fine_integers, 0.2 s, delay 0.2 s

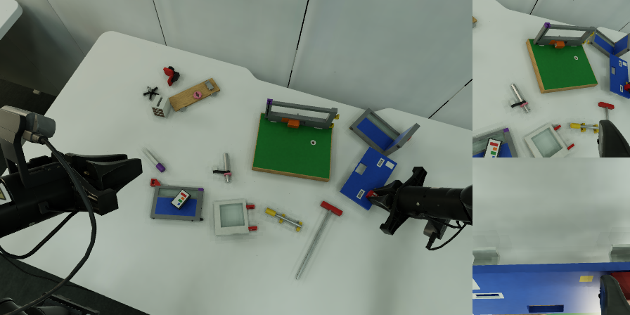R 447 -247 58, 19 46 -87, -94 33 -3, 16. L 263 187 361, 71 -43 -56, -16 -87 46, 24. Camera 164 -1 733, 38 13 -92, 31 -95 0
44665,-24725,5764,-15585,21751,3794,1559,26252,18660,36055,24049,635,10718,2383

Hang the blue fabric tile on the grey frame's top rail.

43584,-24749,8760,-18891,19515,2302,0,26249,18658,36049,24063,618,10724,2396
